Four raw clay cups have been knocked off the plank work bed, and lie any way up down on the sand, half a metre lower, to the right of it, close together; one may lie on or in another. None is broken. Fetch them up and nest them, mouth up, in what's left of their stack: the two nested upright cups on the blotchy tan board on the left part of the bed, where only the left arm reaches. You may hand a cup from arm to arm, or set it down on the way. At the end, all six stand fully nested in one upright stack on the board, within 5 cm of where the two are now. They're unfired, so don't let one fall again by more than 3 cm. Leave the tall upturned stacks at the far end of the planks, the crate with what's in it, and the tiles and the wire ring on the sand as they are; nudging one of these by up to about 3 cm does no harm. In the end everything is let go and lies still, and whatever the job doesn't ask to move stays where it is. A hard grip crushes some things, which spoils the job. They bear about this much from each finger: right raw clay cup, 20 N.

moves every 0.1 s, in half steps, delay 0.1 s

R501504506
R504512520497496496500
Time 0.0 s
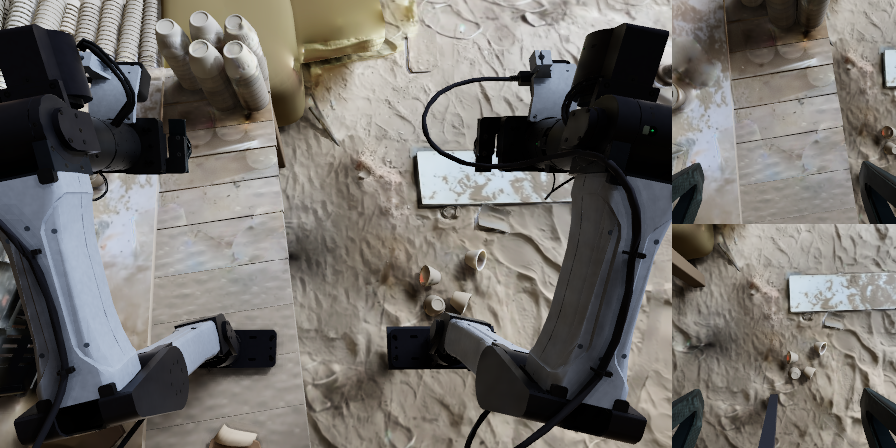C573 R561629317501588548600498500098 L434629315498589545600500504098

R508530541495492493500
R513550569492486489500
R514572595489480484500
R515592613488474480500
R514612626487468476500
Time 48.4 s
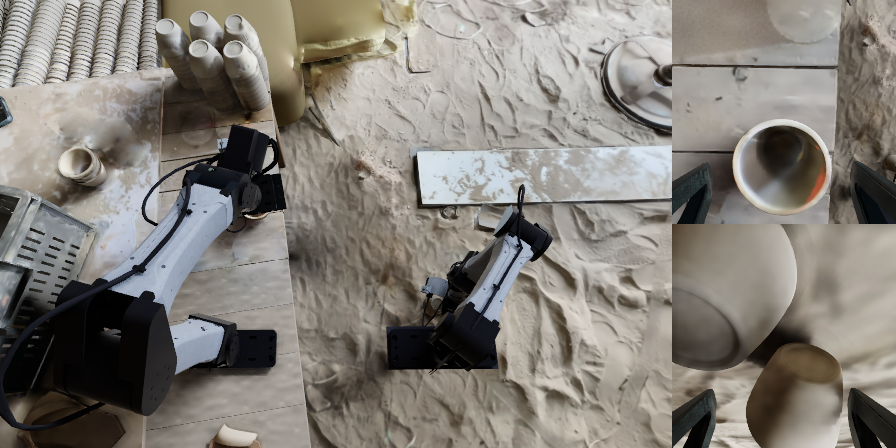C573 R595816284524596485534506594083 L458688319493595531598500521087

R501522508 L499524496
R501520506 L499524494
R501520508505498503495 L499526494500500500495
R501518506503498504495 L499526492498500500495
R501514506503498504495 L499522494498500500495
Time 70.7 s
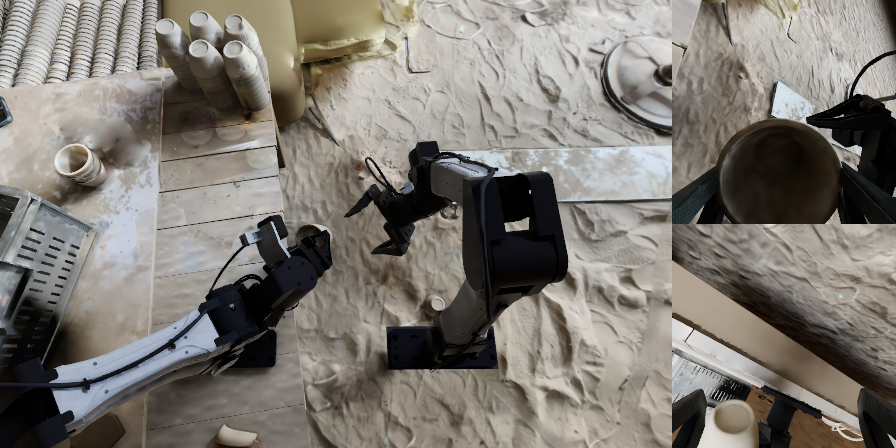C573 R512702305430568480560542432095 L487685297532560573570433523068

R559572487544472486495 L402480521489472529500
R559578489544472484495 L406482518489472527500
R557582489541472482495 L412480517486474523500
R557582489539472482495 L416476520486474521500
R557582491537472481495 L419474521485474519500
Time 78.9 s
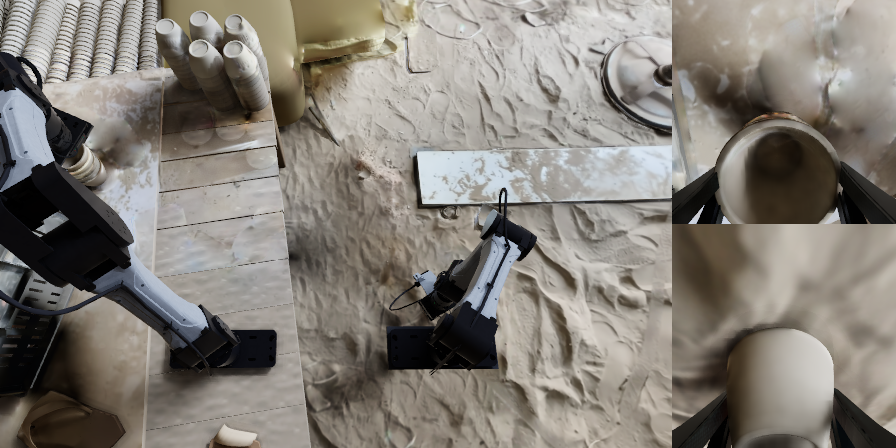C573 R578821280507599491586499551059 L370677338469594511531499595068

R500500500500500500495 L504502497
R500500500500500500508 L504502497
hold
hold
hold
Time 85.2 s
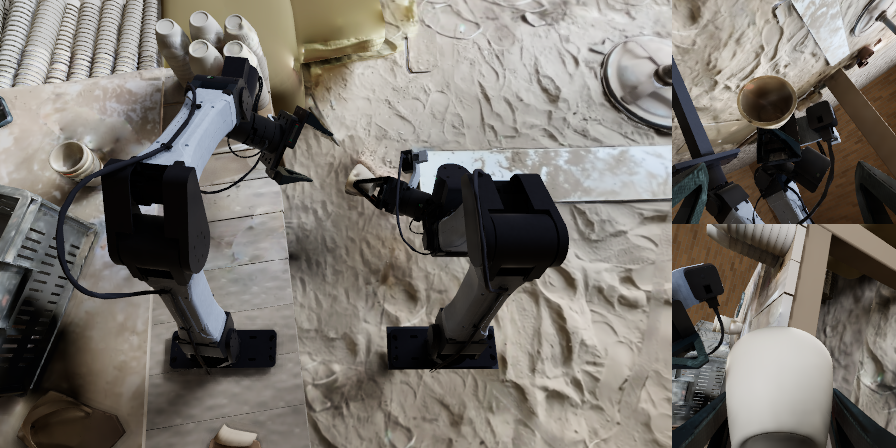C573 R510692330413523544536590525058 L492672336580560493542453578093

R484444511524490508500 L507500495
R487446508523492506500 L504500497
R487450508523492506500
R489452508523492504500
R489452508523492504500
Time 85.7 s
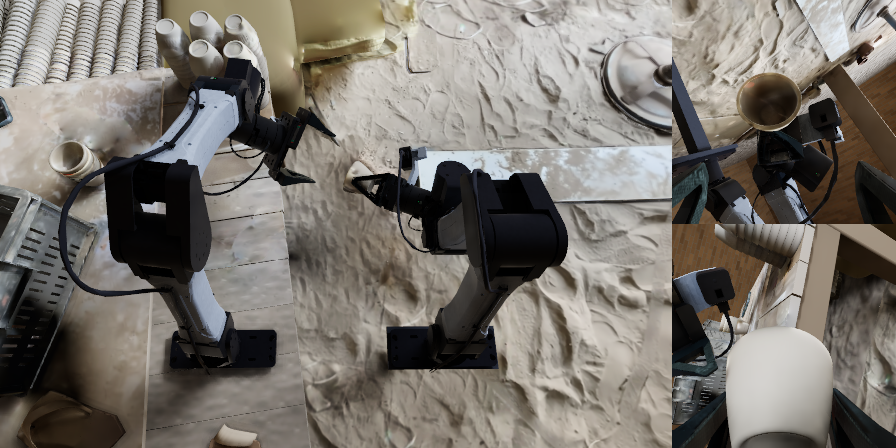C573 R509690330412521543534591526058 L493672335581558492541454579093

R489454508523492504500
R491456508523494504500
R493464507519496503500
R497478505513498502500
R498490502506500501500
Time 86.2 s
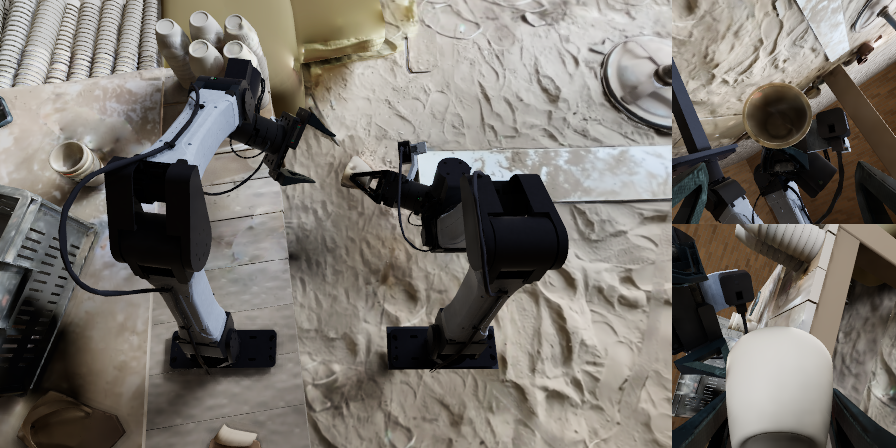C573 R508685331410515541531589534058 L493672335581558492541454579093

hold
hold
R502506500
R502506500
R502506500
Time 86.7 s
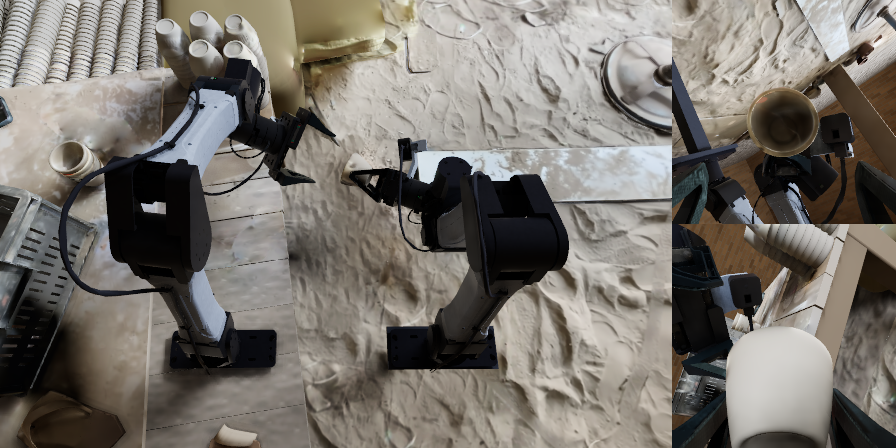C573 R508684331410514541530588537058 L493672335581558492541454579093

R502506500
R502506500
R502506500
R500506500
R500506500
R502506500 L518512499503498504500
R500506500 L538522495503498506500
R500504500 L550532495503498507500
R500504500 L549524503507496505500
L535512514511494504500
L526508518511494502500
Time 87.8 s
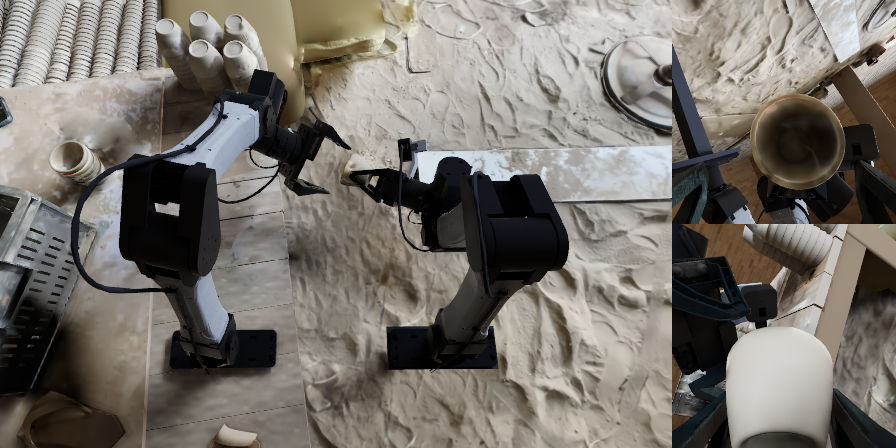C573 R508684331410514541530588537058 L501679332579560489543458580093

L520504519511494502500
L519504515510496500500
L516506511508496500500
L516506509508496500500
L514506510506496501500
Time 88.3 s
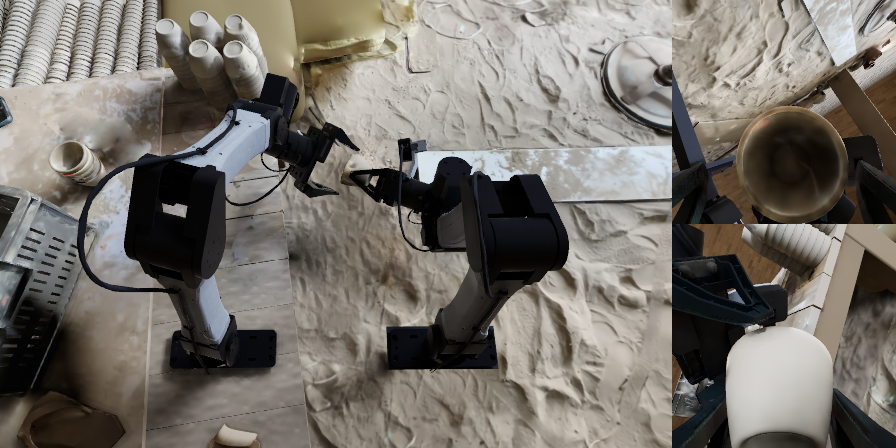C573 R508684331410514542531588536058 L505681332579560491542457580093

L514506510506498501495
L512504512506498501495
L510506510506498501495
L506506509504498501495
L501506508504498501495
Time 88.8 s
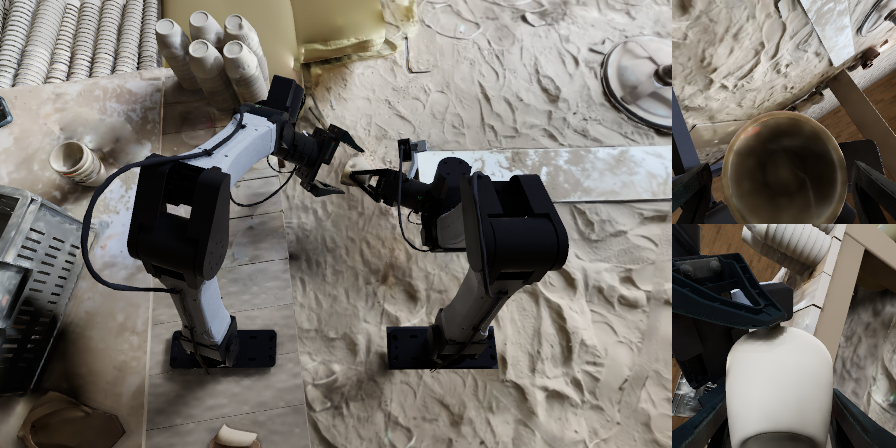C573 R508684331410514541531588536058 L507682333580560492541455579087

L499504506504498501495
L499504506504498501495
L499504506504498501495
L499500506504498501495
L501498504502500502495
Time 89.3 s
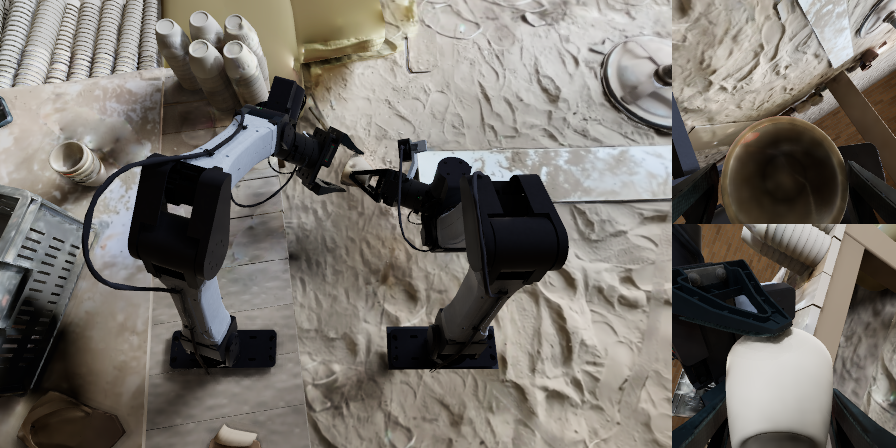C573 R508684331410514541531588536058 L507683333579560493541455579078

L500498502502500500495
L500498500500500500495
L500496500500500500495
L500498500500500500495
L502496500500500500495
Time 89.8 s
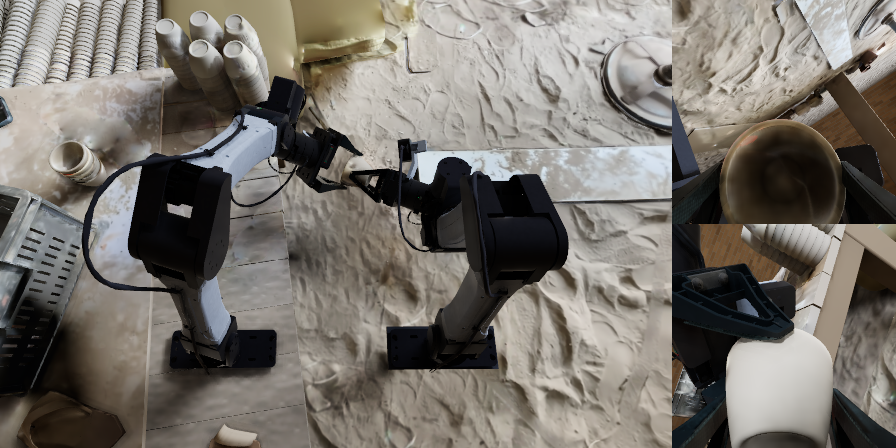C573 R508684331410514541531588536058 L507683334579561494541455579070

L500498500500500500495
L500498500500500500495
L500498500500500500495
L500496500500500500495
L500498500500500500508
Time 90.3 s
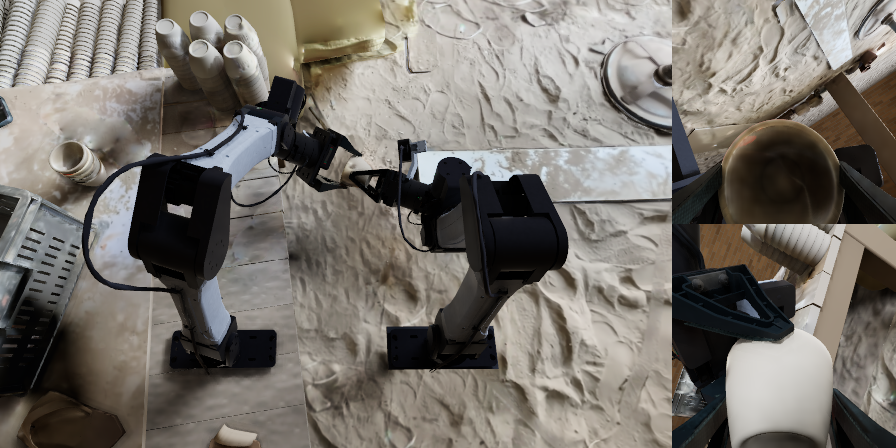C573 R508685331410514541531588536058 L507683334579561494541455579068

hold
hold
hold
R502500500502500500537
R502500500502500500537
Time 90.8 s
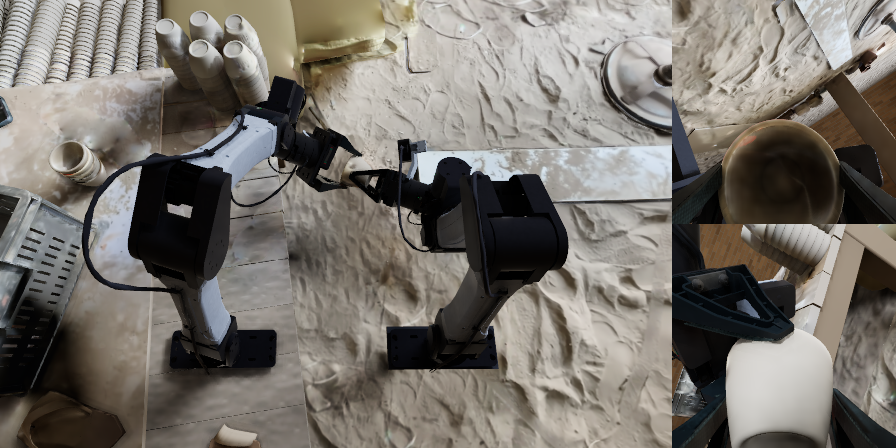C573 R508685331410514541531588536066 L507683334579561494541455579068

R500500500502500500521
L502496502
L502496502
L502496502
R513498493500498498500 L491492506
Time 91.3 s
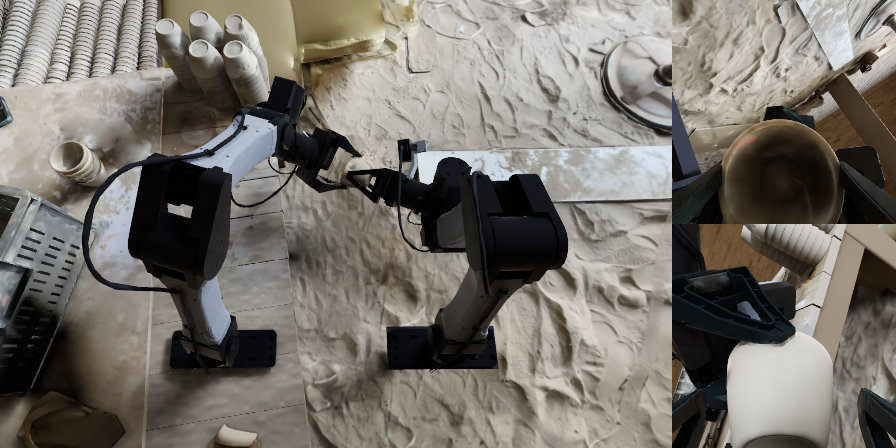C573 R508685331410514541531588536095 L507684333579561494541455579068

R526496489499498496500 L481488508
R543492478499496494500 L462482513
R552486472499496496500 L448478518
R550486464500494498500 L428476518509498504500
R543494459496492501500 L420478509512498510500
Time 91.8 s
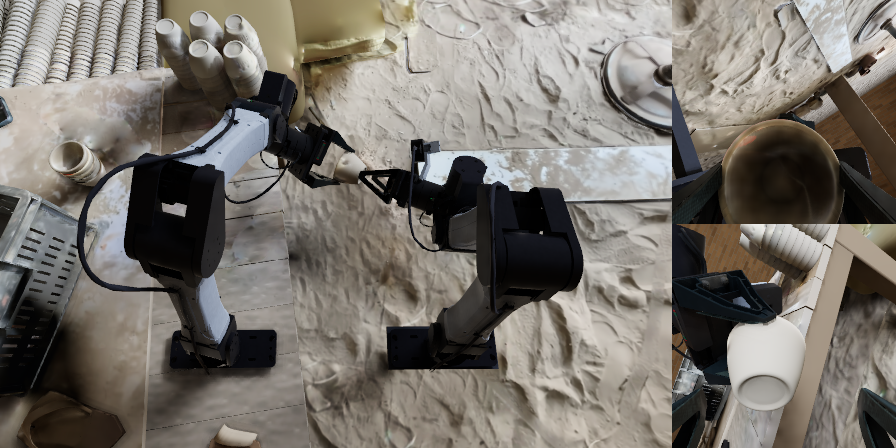C573 R515683330411516544534587537095 L502681336578562495540455580068

R535498459496492503500 L414480498514496520500
R529496462497492505500 L410472497521494525500
R522494465499492506500 L407468495524492530500
R515490471499492506500 L405476492523492534500
R506488477501492506500 L402488488519490537500
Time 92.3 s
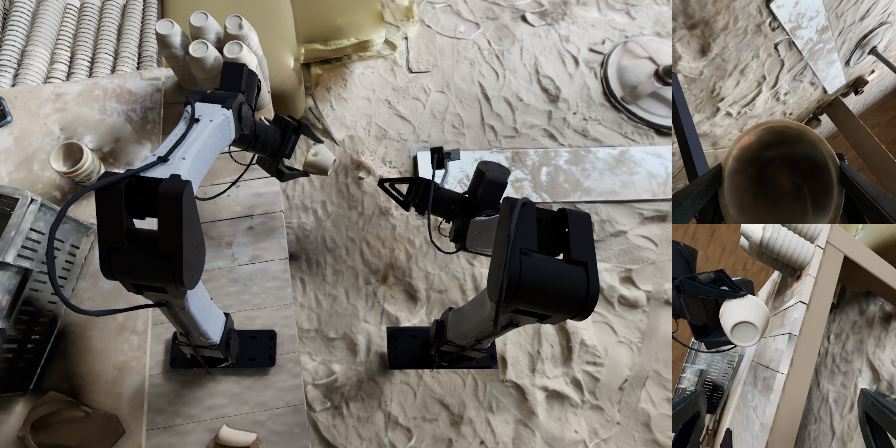C573 R523683326412516544534587535095 L487676337571571506541453578068

R501488482501492504500 L400494486518490539500
R497488486503494504500 L398494487516488542500
R498486490503494504500 L398492489516488544500
R499484492503496504500 L398490489516488544500
R499484492503496504500 L396492489514488544500
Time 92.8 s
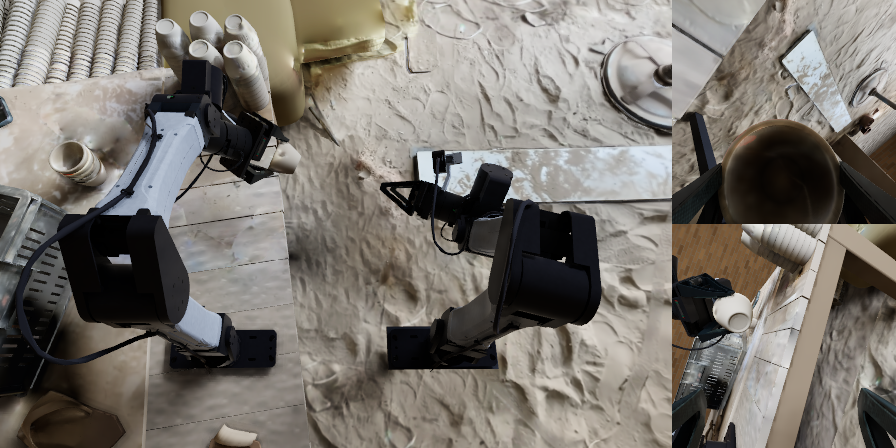C573 R524684325411516542532588535095 L470673337552583520544453577068

R499488494 L394492488513488546500
R499494496 L394492489513488546500
L394492488511488547500
L392490488511488547500
L392490488509486547500
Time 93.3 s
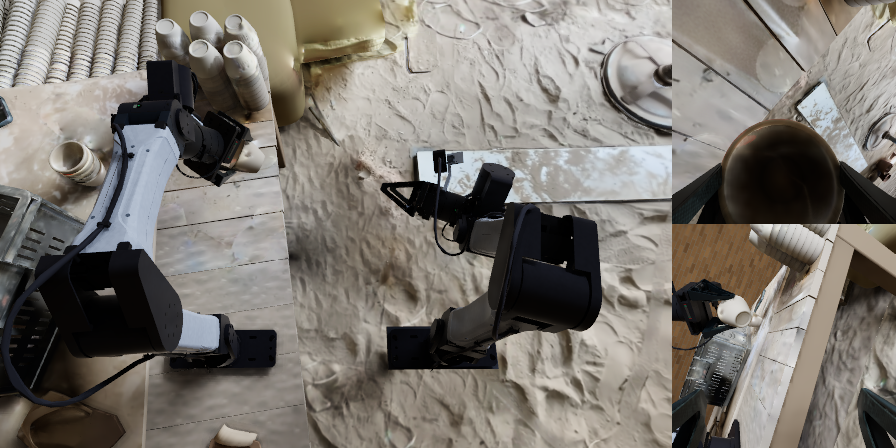C573 R523682324410514541530588537095 L453670336528591531548458577068

L392490488507486550500
L392488488507486550500
L390486490505486550500
L388484491505484550500
L387480493505484550500
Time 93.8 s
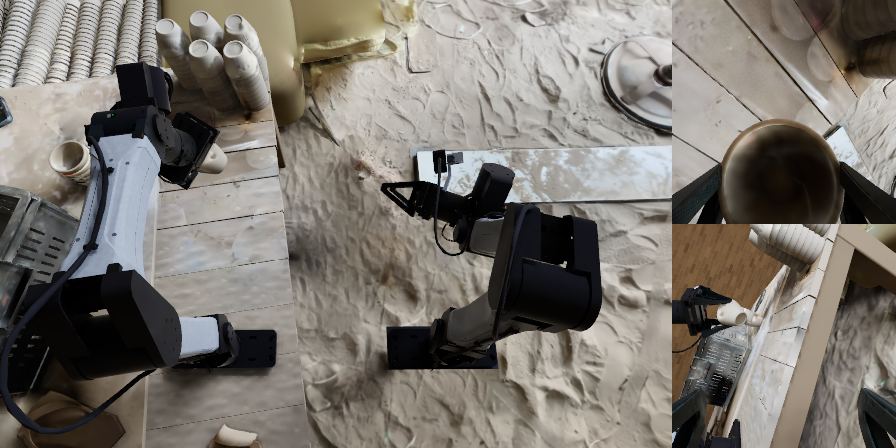C573 R523682324410514541530588537095 L436668334502593536549468581068

L387476495505482550500
L385474495506482552500
L385472497506482552500
L385470497506482552500
L383468496504480552500
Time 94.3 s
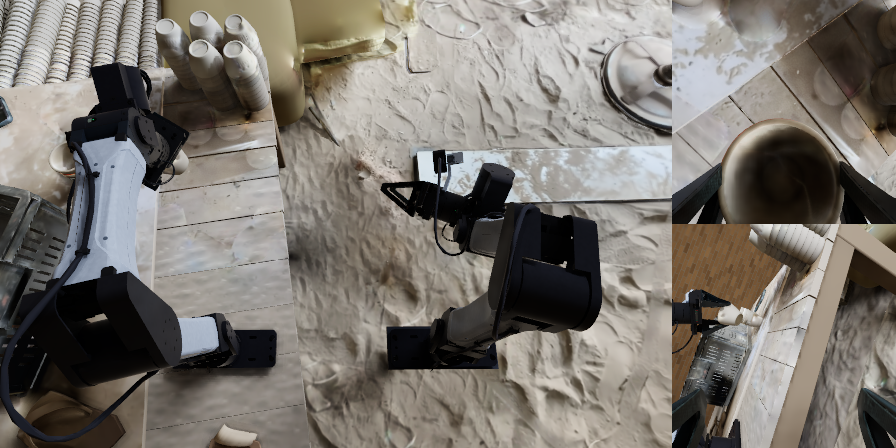C573 R523682324410514541530588537095 L419666333476591535547479586068

L383468494502478553500
L412474496500484541500
L418478497499484537500
L422482498496484535500
L420482499496484535500
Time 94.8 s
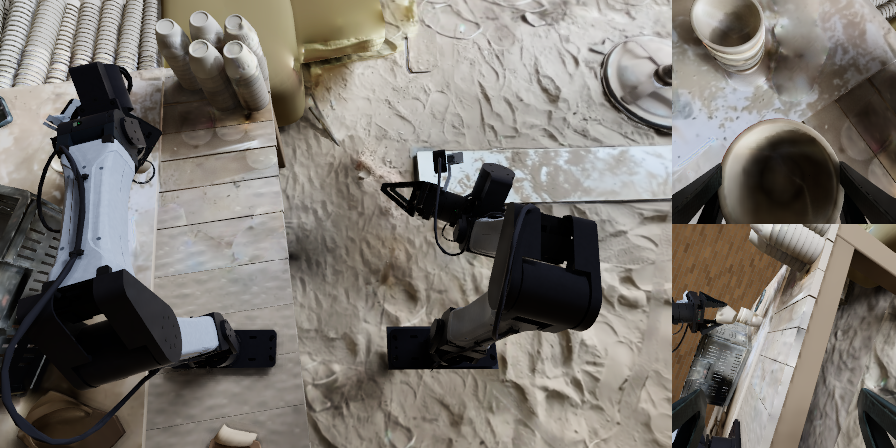C573 R523682324410514541530588537095 L404663332455583532542488590068

L433482500497488529500
L440480503499488527500
L444478505501490524500
L446480504501490524500
L448478504501490524500
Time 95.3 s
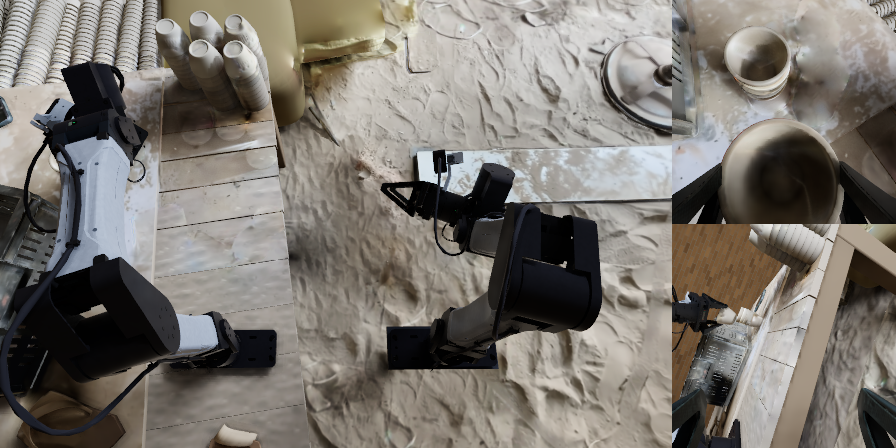C573 R523682324410514541530588537095 L397663331445579527537495593068

L452478505500490522500
L452480505500490520500
L452480503500490520500
L454478503502490520500
L462478503501492518500
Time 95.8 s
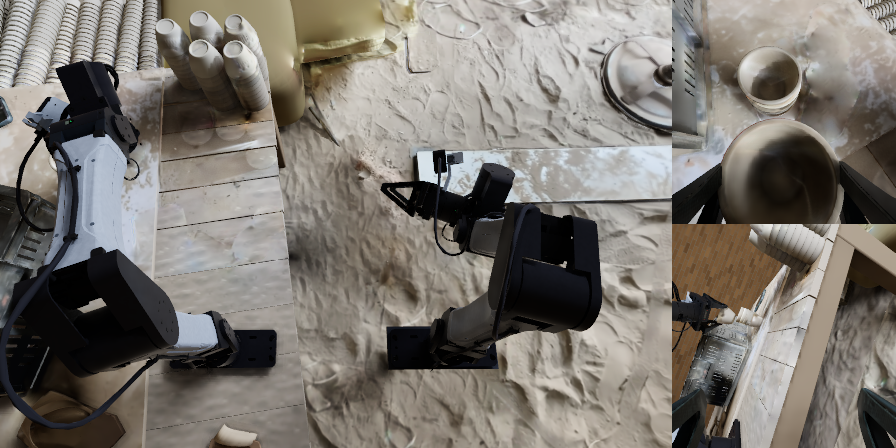C573 R523682324410514541530588537095 L393662331439576524534498594068

L468482504501494516500
L472484505501496514500
L472484505501496514500
L474484505500496512500
L478486504502496510500
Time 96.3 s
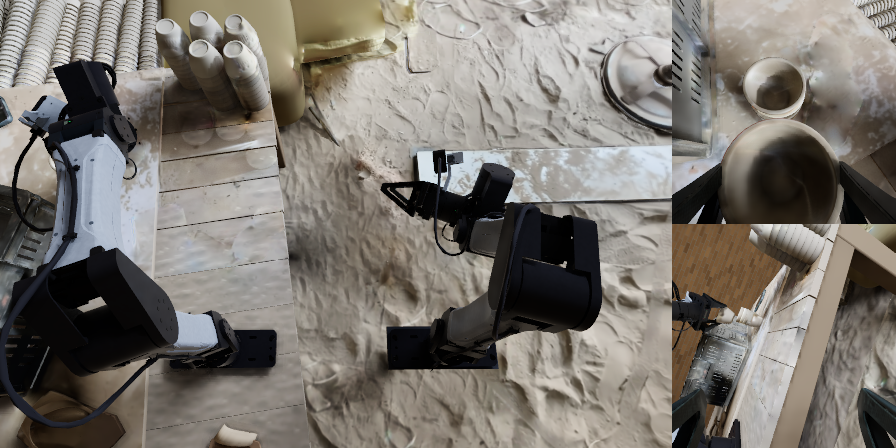C573 R523682324410514541530588537095 L391661331436574523533499594068

L484488503501496508500
L492494501
L496498501
hold
hold
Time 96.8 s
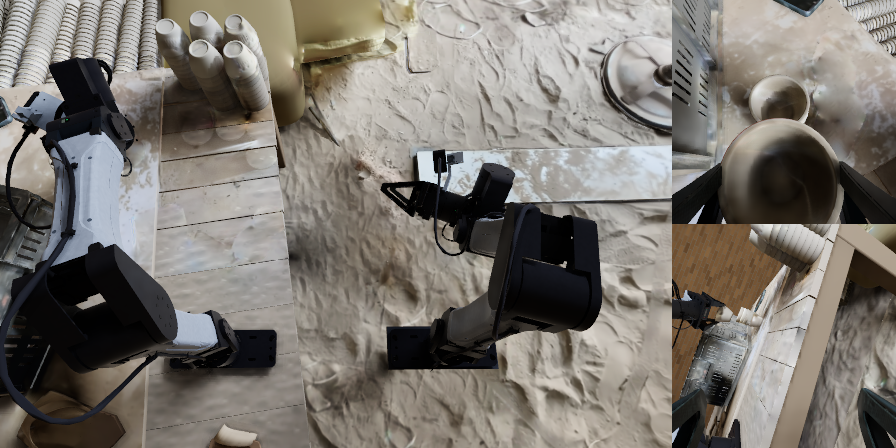C573 R523682324410514541530588537095 L388660331433571522531500595068

hold
L477502506
L452502515
L433502523
L430504529
L437516532504506497500
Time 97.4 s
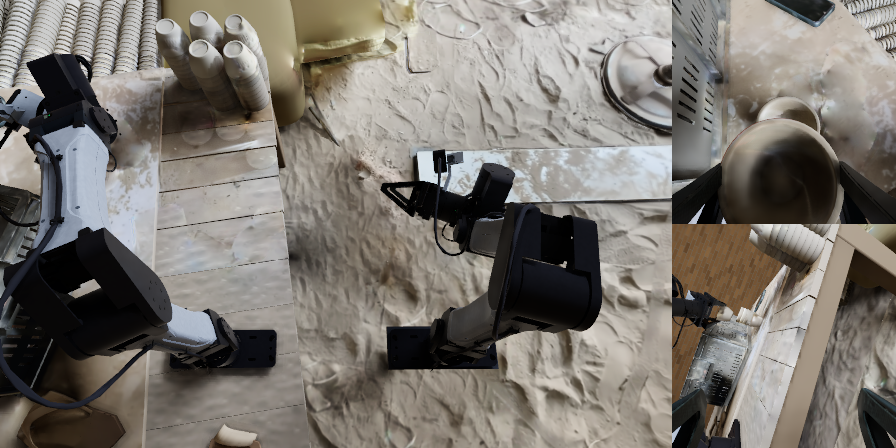C573 R523682324410514541530588537095 L379660333431570519528501596068

L441528534504508497500
L460552528504508497500
L478566524504508497500
L495562519506508497500
L507558513504508497500
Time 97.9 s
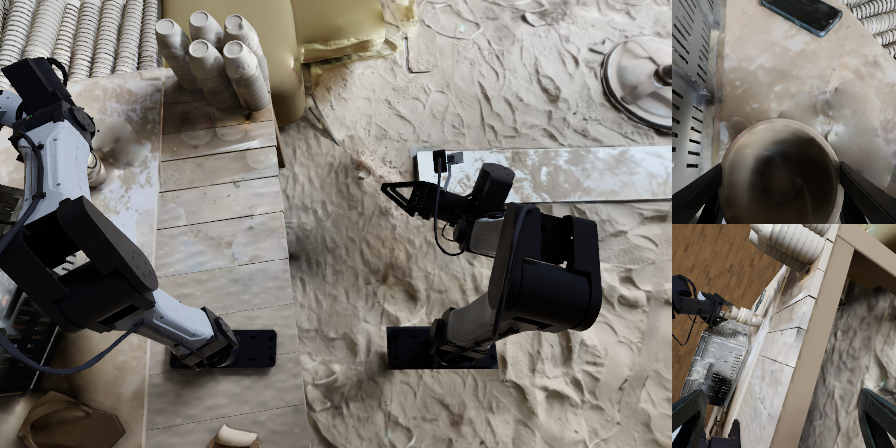C573 R524682324410514541530588537095 L368667336431570519528501596068

L506546509504506497500
L505536507504506497500
L507526507503504495500
L509522504503504495500
L509522502501504496500
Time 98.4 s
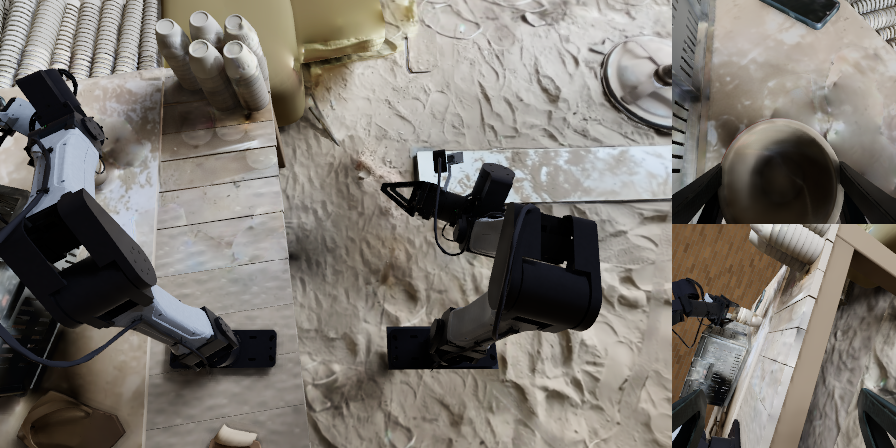C573 R524682324410514541530588537095 L368671337431569521530500596068

L508522500501504494500
L510522500499504494526
L510522498499504494526
L510520498499504494515
L509518496499502494500
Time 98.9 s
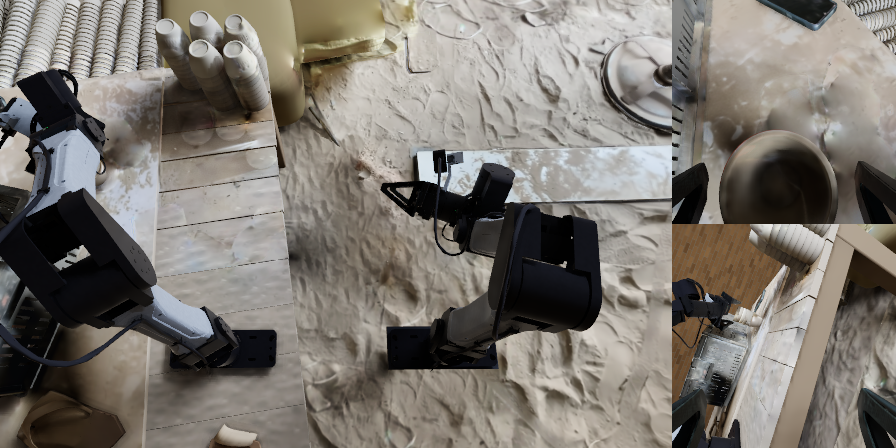C573 R524682324410514541530588537095 L368672338431569523530499595093

L506510499
L502504498
L507484497
L515464493
L528440489497504496500
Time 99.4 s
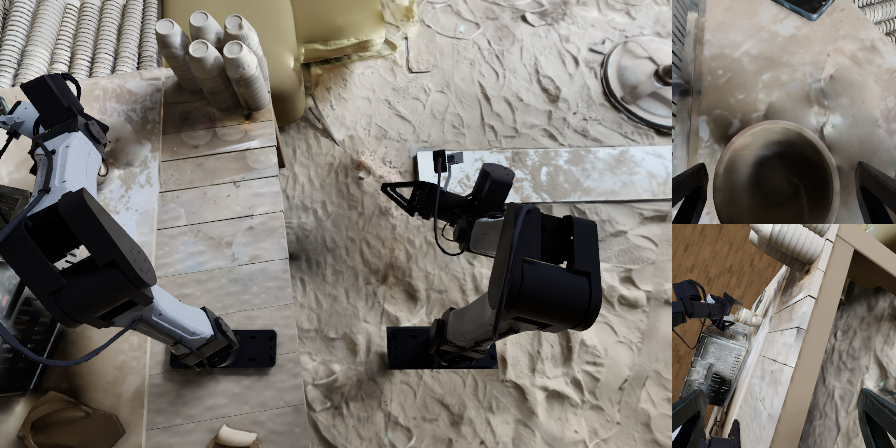C573 R524682324410514541530588537095 L369674337433571523531499595093

L539412489497510496500
L543400492498524490500
L548408495497536484500
L547436491492546479500
L546460487486550478500
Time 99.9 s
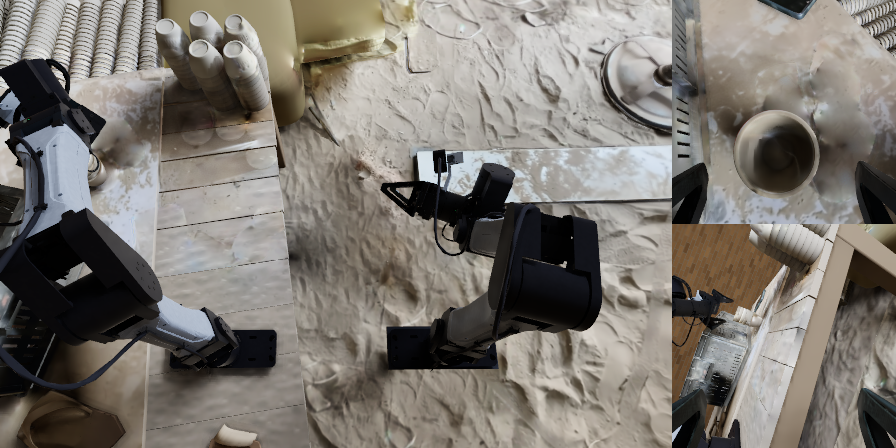C573 R524682324410514541530588537095 L375664336440575528541499591093

L539468478482552479495
L536464477484554481495
L530458478489550484500
L528460478492544487500
L527460481492540491500
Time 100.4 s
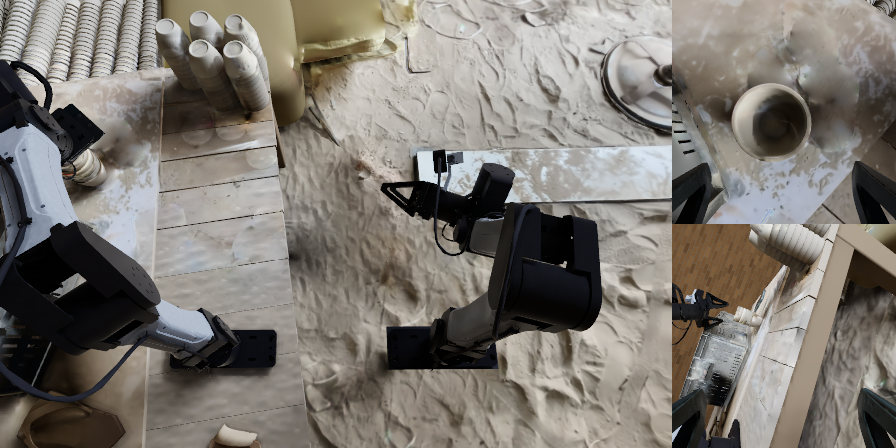C573 R524682324410514541530588537095 L378662332460585533564500577089

L526462485495536493500
L521462490499526496500
L517468493500516498500
L513472492500508500500
L509472492
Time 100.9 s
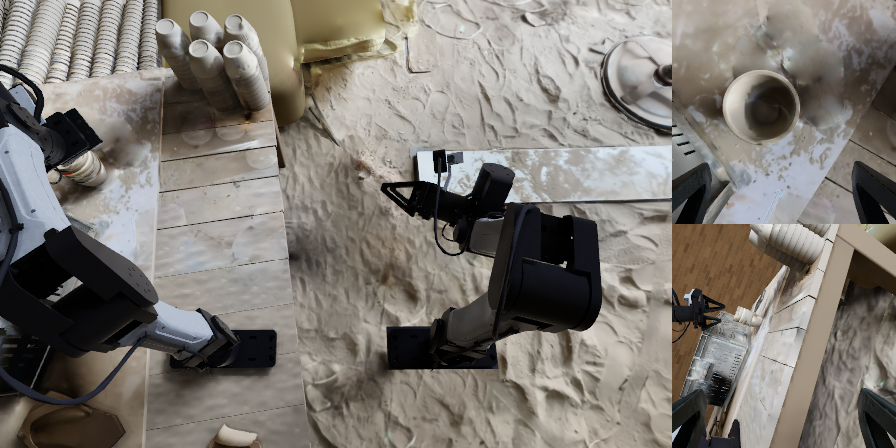C573 R524682324410514541530588537095 L380660331470588536576499565089

L505470493
L505470493
L503474495
L503480495
L502486498
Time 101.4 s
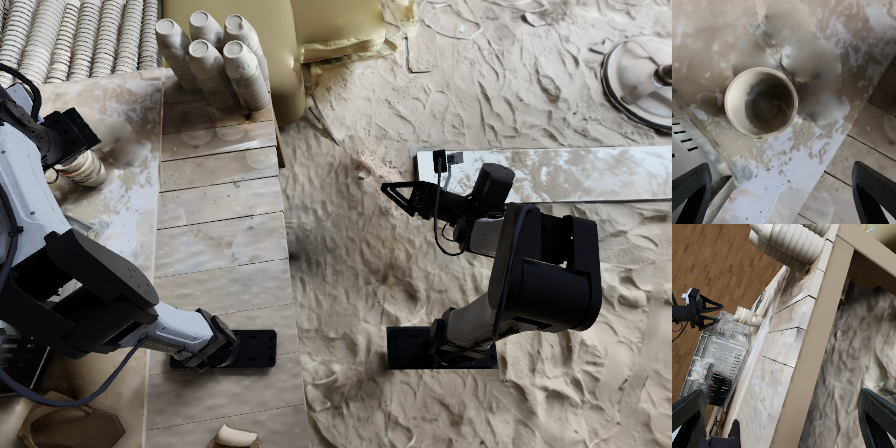C573 R524682324410514541530588537095 L381658330471589536576499565089

L500492500
L498498502
hold
hold
hold
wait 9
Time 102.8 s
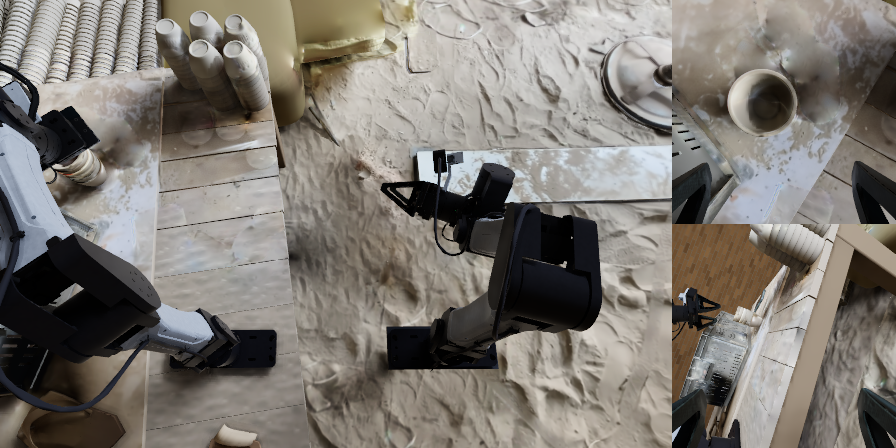C573 R524682324410514541530588537095 L381656329470588537576499564089

hold
hold
hold
hold
hold
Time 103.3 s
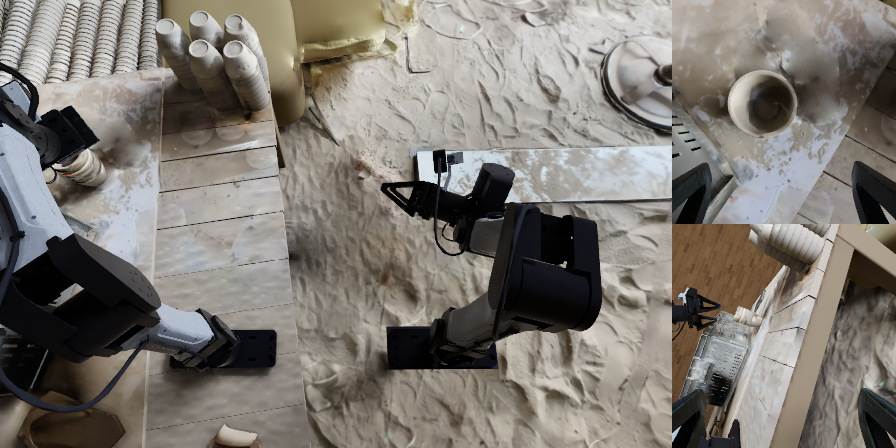C573 R524682324410514541530588537095 L381656330470588537576499564089

done
